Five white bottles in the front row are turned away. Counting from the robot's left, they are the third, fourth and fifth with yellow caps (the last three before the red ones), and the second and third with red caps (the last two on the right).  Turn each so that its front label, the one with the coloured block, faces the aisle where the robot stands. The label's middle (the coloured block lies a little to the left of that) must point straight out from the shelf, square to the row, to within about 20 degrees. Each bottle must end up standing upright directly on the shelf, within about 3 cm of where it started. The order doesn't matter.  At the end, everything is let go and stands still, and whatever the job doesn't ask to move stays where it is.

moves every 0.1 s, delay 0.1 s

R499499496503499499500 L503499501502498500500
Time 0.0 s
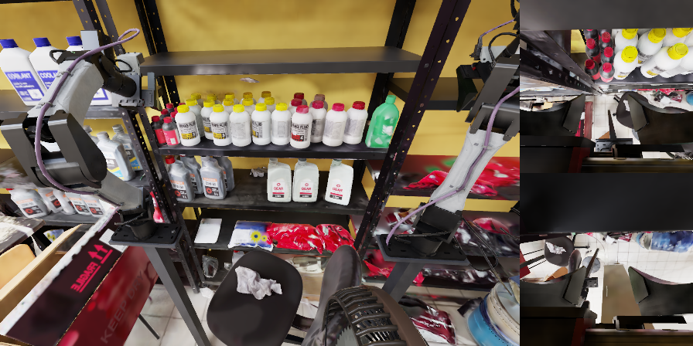C536 R657562414506588548599499489087 L406562436509553585599501489087

R498498492507499499500 L505499502504496500500
R488496482512499498500 L513498503508494500500
R479488475519499496500 L518493504513492499500
R466483479524499494495 L522488505516491498500
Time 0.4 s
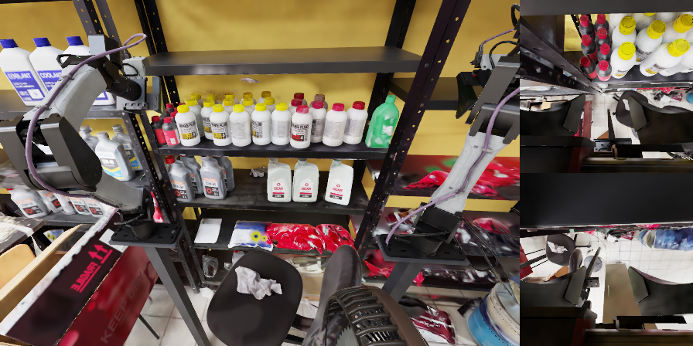C536 R653566407506585552599501487086 L413565435509551585599502488087

R459483488526498494495 L521486506518489498500
R463486498523498495500 L516485508517488497500
R463489506523500497500 L516486509517488497494
R460491513523501498500 L516485509517487496494
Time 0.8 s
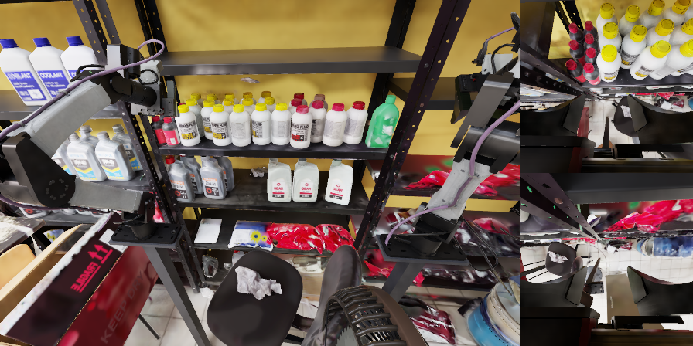C536 R643565402511575565599497486082 L422566435507543590599503490085

R459491513522501499500 L517485508517489495500
R460487514524503498500 L519484508517489495500
R464486516525506498500 L520483508518488494500
R470487515523507498500 L520483507517489494500
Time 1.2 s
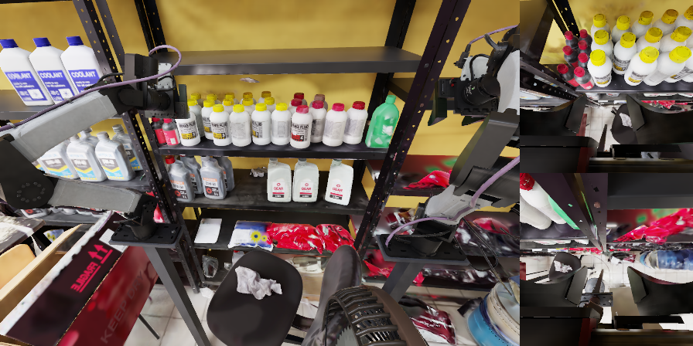C536 R627567404509562578599499490082 L432567435506533594600505492082

R473484518524509499493 L520485507516489493495
R475482520525511499493 L521486508516489493495
R476482520524511500500 L522487507515490493500
R478480520525512501500 L523489507514490493500
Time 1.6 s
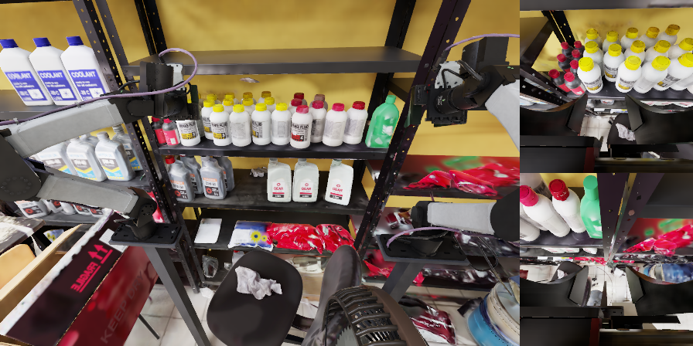C536 R612569408506549587600498494076 L442567436504522597600504495077

R480476521527513502500 L522488507515490493500
R477477521527512503500 L523488506515491493500
R476476521527511504495 L522487505515491493495
R476474522527511505495 L523486504514492493495
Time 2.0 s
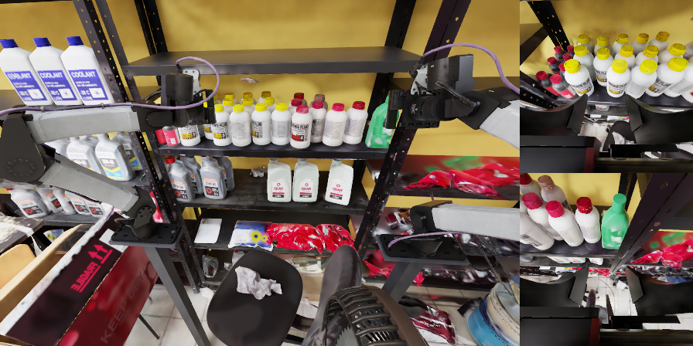C536 R599570413507533594600497494074 L452568437501512599600503499076

R475473522527510506500 L523487504514492494500
R485474517522509507500 L514487503511493494500
R483475517521508507500 L514488503510493495500
R479475517522507507500 L517488502511494495500
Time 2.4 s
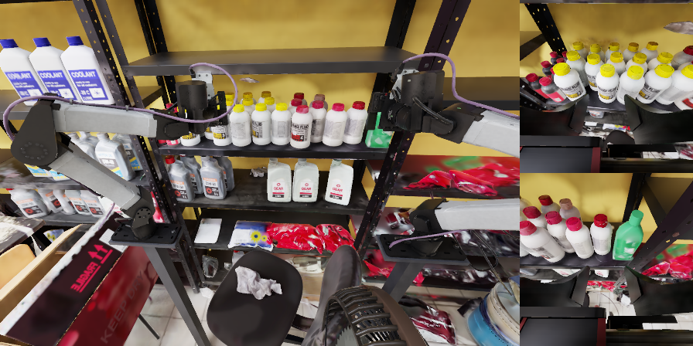C536 R589568419510515598600500490071 L460567438497501600600500503073

R468478519523504505500 L524492502511495496500
R466482521522503504500 L527497502511495497495
R469480520523504504500 L524495503511495497495
R473476517522503505500 L521493502510495496500
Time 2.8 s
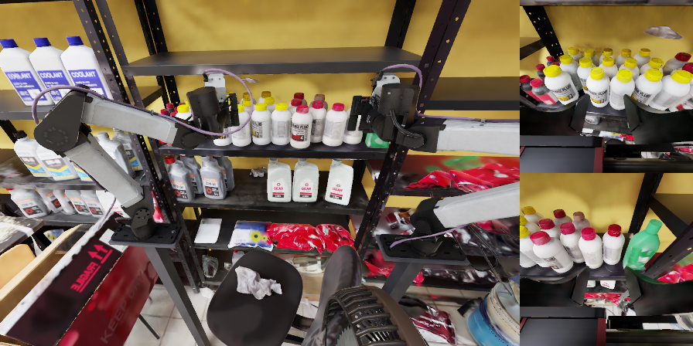C536 R576572427509502600600497491071 L471570440495493600600502505069

R486472509519503507500 L510490500508496495500
R490472507517503507495 L508489501507497495500
R491477506514502506495 L508488502506497495500
R488487507511501503500 L512493503505498498500
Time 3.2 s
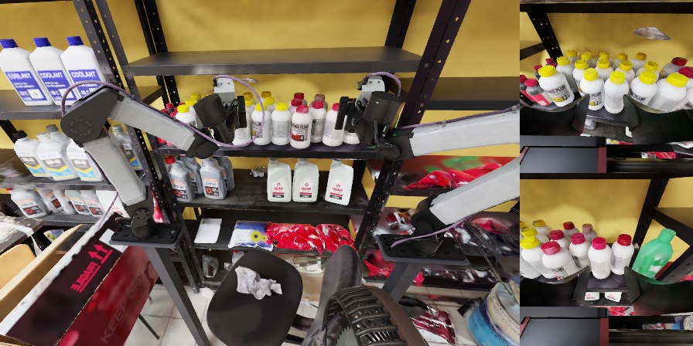C536 R571569431510489599599500490067 L473570441492487599600500508069

R489491505509500502500 L514494503504499499500
R491490503508500503500 L512491502504499498500
R493490502506500502500 L509491502504499497500
R495493502505500502500 L508493502503500498500
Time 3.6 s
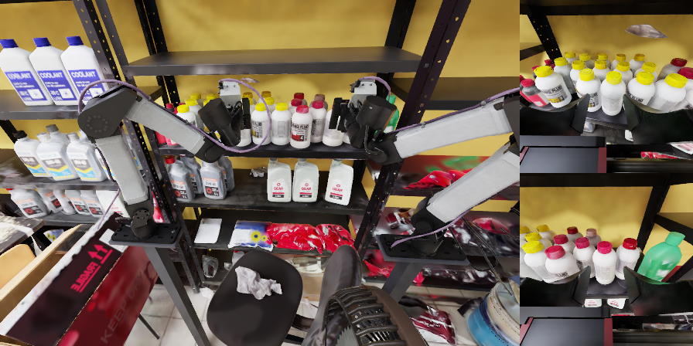C536 R569570433510485598599500490067 L476570442491485598600500509069

R495495503504500501500 L508495503
R495496504503500501500 L508495504
R496496504 L509495504
R497493502503500501500 L508496503
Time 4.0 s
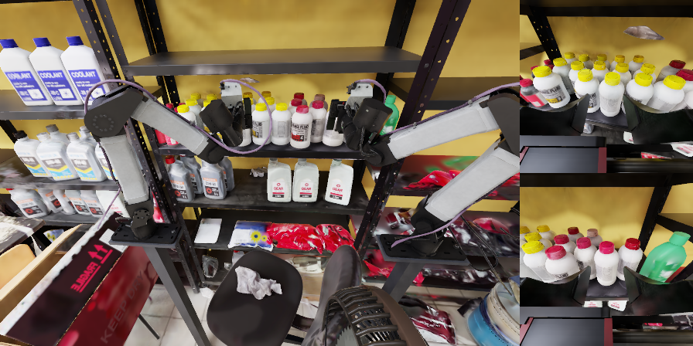C536 R568571434510485598599499489067 L477571442491484598600499509069

R499491501503500501500 L507495503
R499490500503500501500 L506495502
R499490500503500502500 L505494502
R499490500503500502500 L505495502
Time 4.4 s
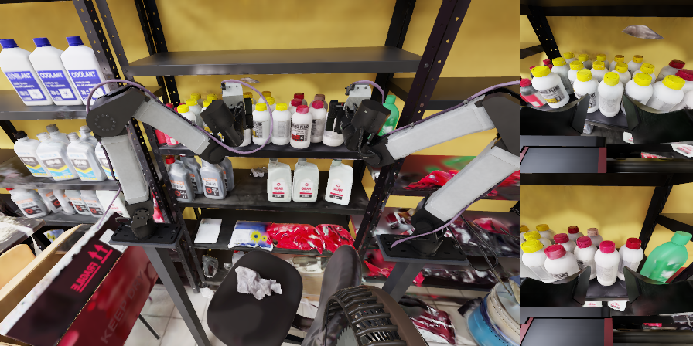C536 R567571434510484598599499489067 L477571442491484598600499509069

R499491500503500502500 L505495502
R499492500 L505496502
R499494500 L503498501
R499495500 L502499501
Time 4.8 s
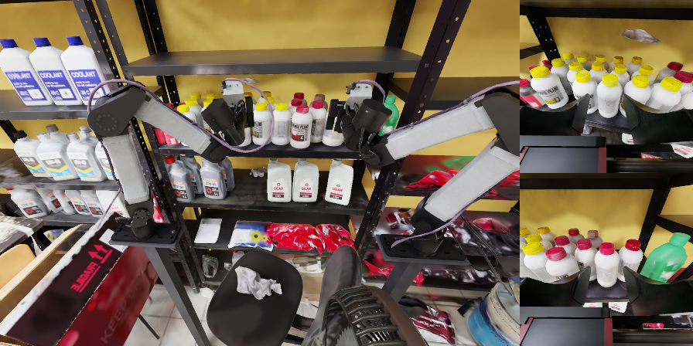C536 R568570434511482598599500489067 L478570443490484598600498510069

R499496500 L502499500
R498497500 L502499500
R498497500
R499497501
R499498500
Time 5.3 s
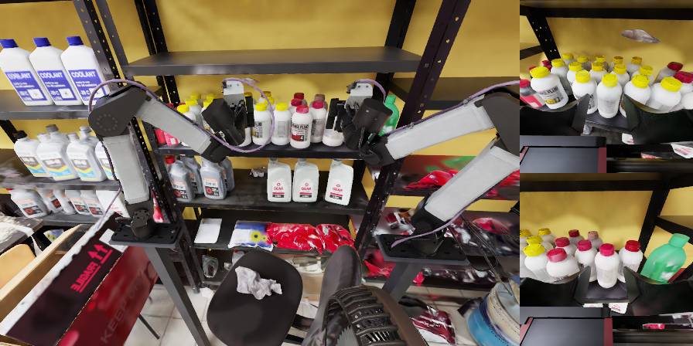C536 R567569434511482598599501489067 L478570443490483598600499509069

hold
hold
hold
hold
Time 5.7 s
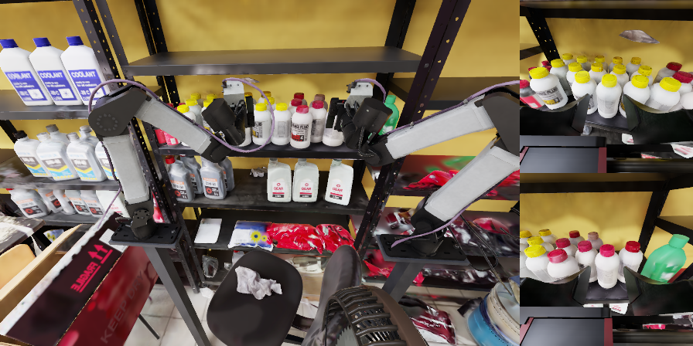C536 R567569434511482598599501489067 L479569443491483598600499509069

R498496507502498500500 L501497506502500501500
R498492513504495500500 L502494512
R499491524507494500500 L503495521504500501500
R501492531510493500500 L500496529505499500500
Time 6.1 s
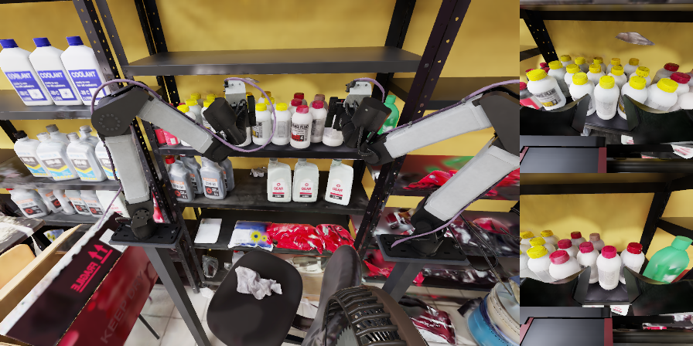C536 R567568437509480597600501491067 L480568445492481598600498508069

R501494535510492499500 L500500532505498501500
R501493535511491500500 L501501532505499501500
R499490532511491501500 L500499528506499500500
R498491529511491502500 L497499526505499500500
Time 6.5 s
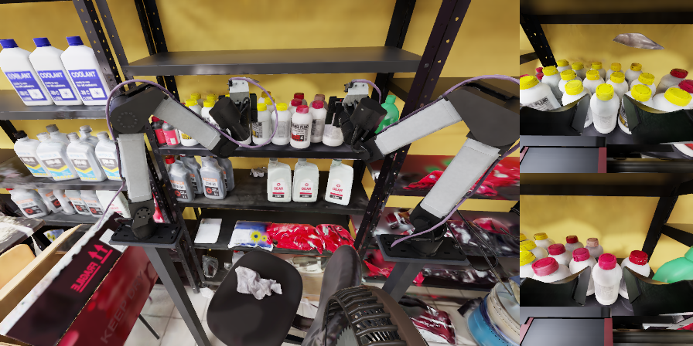C536 R569570450505473596600499494067 L481569456490476597599500510069

R496495521509492501500 L496500520504499500500
R498497515507494501500 L495501515503499500500
R498495508505495502500 L496500508
R500493504504497502500 L497500505
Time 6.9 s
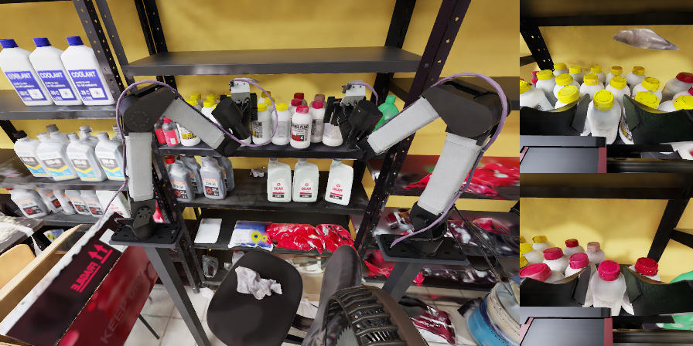C536 R568571455501469595600498498067 L480570460490474596599500511069

R501493502503497502500 L497499503
R502496502503498502500 L496499503
R502497502502498502500 L496500503
R503497502502498502495 L496500503500499499495
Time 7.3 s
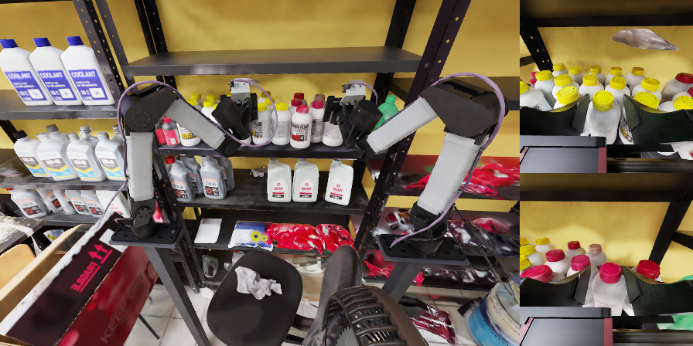C536 R568569455500467594600499499066 L480570460490473596599500511068

R502499502501499501495 L496501502500499499495
L498501501
hold
hold
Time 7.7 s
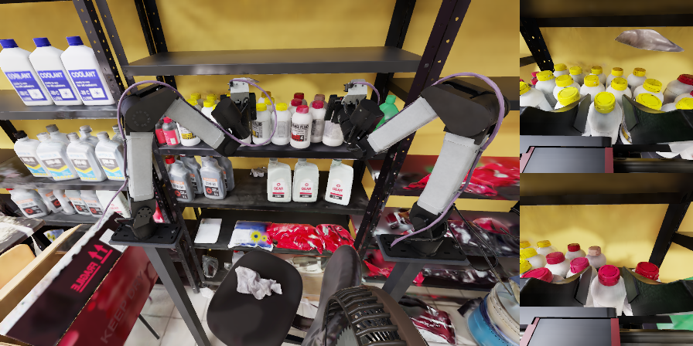C536 R569569455500466594600500500063 L480569461489473596599499511064

hold
R501502500500500500470 L499501500500500500469
R501501500500500500470 L500501500500500500469
R499502500499500500482 L499501500500500500481
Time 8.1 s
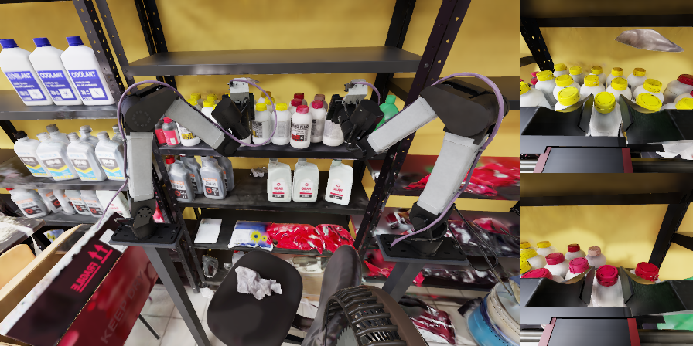C536 R570569455501466594600501499047 L480569461489473596599499511047

R498502499499500499486 L500501500500500500487
R498502499499500499486 L500501500500500500487
R499502500499500499486 L500501500500500500487
R500489497504499502490 L500492499502501498490
R500476495509499504490 L501483498505502495490
R501463492512498506490 L501472497507503493490
R502451489515498508490 L501462496509504491490
R503440488517498509490 L500450495511504490490
R504429486519498510490 L500439494512505489490
R504429486519498510490 L499440494512505489490
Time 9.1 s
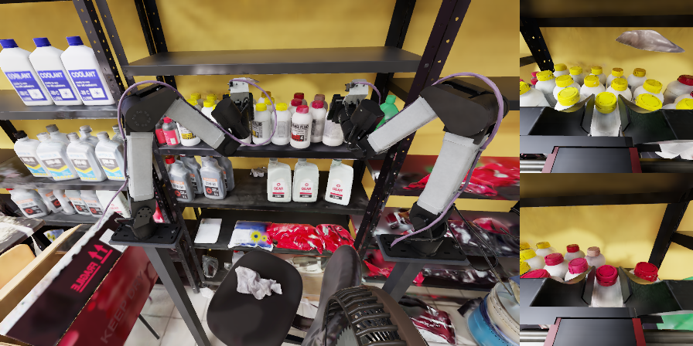C536 R569569456501467594600501499047 L480569461489473596599500511047

R505430484518498510490 L499440492512508488490
R506431483519499510490 L499440489512510488490
R506434480518499510490 L500440485513516487490
R506436477518500510490 L500443481514522487490
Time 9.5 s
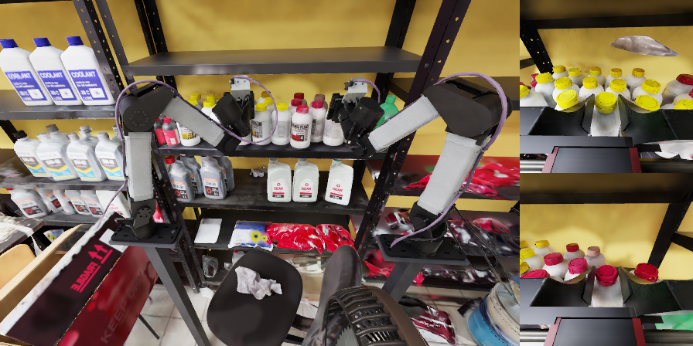C536 R569569456500468595600499499047 L481567461492474596600501508047

R506438473517500511490 L498448476514527487490
R507441470517501511490 L498454474513529489490
R508446468516501511490 L500457474513530489490
R509453467514502510490 L502457474513531489490
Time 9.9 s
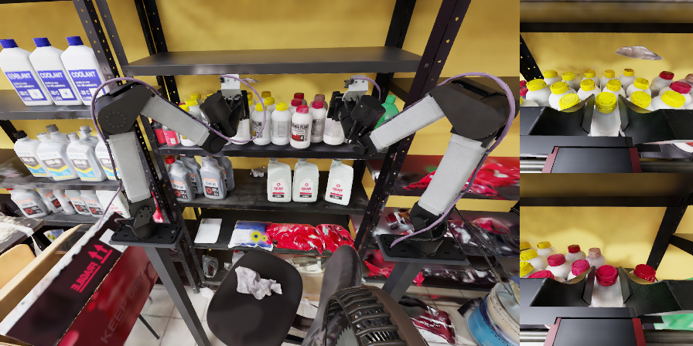C536 R568566453500467594600499500047 L480566457513473595599501487047

R511459469513503509490 L504454475513532489490
R513461471512504509490 L503450476513532489490
R514461476512504509490 L503447478514531489490
R514460478512504509490 L503445478515531488490
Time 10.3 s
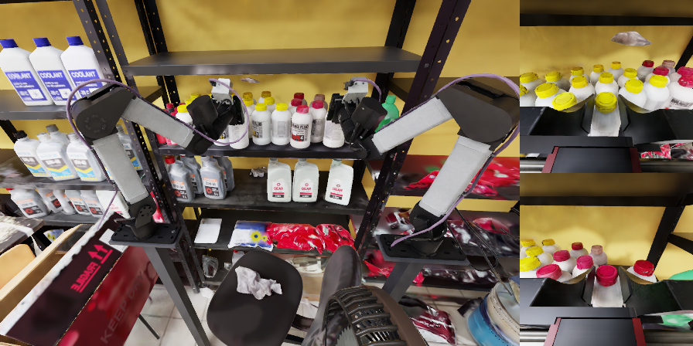C536 R568567449501469595600498498047 L480569455541476588591503459047

R513459481512504509490 L504447479515531489490
R512461483512504509490 L504449478514531490490
R510462484511504509490 L504451479514529491490
R510463485511504508490 L503454480513526492490
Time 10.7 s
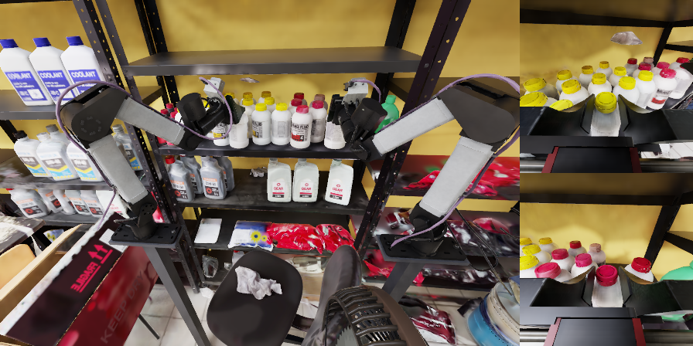C536 R568568448504470595600497495047 L480569455561476576578501437047

R509464486511503508490 L502456482513520492490
R509464487511502508490 L502458484512515492490
R508471488511502508490 L502465486511510492490
R508479488510502508490 L503473488510506492490
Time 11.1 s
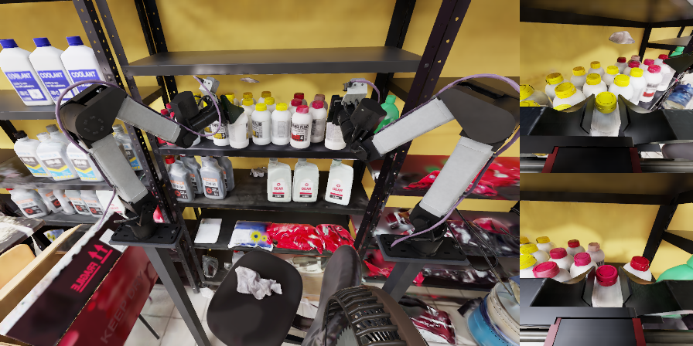C536 R569568448505471596600497494047 L480569455570477568570502429047

R507488489509502507490 L503482490508504493490
R506495491508502506490 L502491491506503494490
R505495492507501505490 L502492491505503494490
R504501493505501504490 L502499492503503496490
